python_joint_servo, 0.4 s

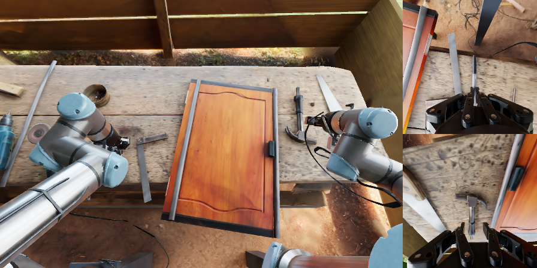R joints 62 -84 129 -164 -81 -17, 554 -459 137, 49 -8 -87, 16 99 0, 49. L joints 67 -85 123 -128 -90 -30, 459 309 92, 0 0 -100, -12 99 0, 7. Camera 173 1 820, 44 -2 -90, -1 -100 1
right.servo_j([1.076, -1.464, 2.255, -2.860, -1.408, -0.291])
right.gripper.move(0.049)
left.servo_j([1.167, -1.491, 2.153, -2.234, -1.574, -0.524])
left.gripper.move(0.007)

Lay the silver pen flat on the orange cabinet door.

right.gripper.move(0.048)
left.servo_j([0.809, -1.449, 2.113, -2.237, -1.573, -0.816])
left.gripper.move(0.000)
